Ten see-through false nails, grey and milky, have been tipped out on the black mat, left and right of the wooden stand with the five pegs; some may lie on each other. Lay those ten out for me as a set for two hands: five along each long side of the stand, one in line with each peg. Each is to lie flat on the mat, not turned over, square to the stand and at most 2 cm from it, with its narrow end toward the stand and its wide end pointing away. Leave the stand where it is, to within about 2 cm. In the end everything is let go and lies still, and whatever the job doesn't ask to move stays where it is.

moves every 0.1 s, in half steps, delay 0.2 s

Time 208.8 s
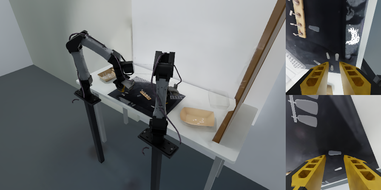C536 R532692493498600498525499403041 L467685519513598513432518429023

L510500498484506505500
L510500498486504503500
L510500498488504503500
L510498498488504503500
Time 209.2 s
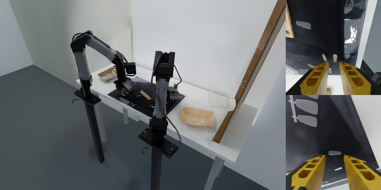C536 R532692493498600498525499403041 L466688519504600506430508429023

L512498499490504500500
L514498499490504498500
L514496497492504498500
L514492497494502498500
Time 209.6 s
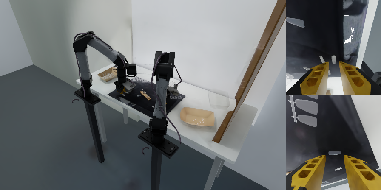C536 R532692493498600498525499403041 L465691520500600503430502429023

L516488497494502496500
L516486497494502494500
L518486497494502494500
L516486497494502494500
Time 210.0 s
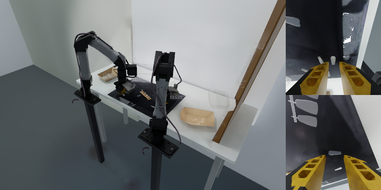C536 R532692493498600498525499403041 L464692520499600502429501429023

L516486499496500494500
L516486499496500494500
L516486499496500494500
L516486499496500494500
L516486499496500494500
L516486499496500494500
L510490498
L504494498
L502494498
L502494500
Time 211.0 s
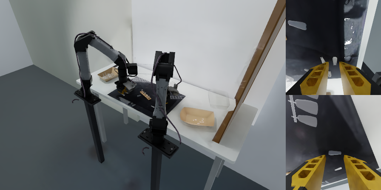C536 R532692493498600498525499403041 L466691519501600500430501429023

L502494500
L502494500
L502494500
L502494500
L504494500
L504494500
L502496500
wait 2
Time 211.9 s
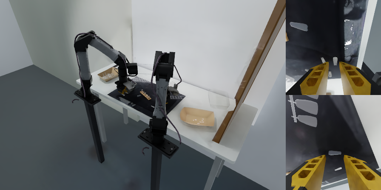C536 R532692493498600498525499403041 L466690519501600500429501429023

L500498500510500509500
L498498502521500521500
L500502506531500528500
L496508508538498532500
L497506514542498530500
L499504516545498528500
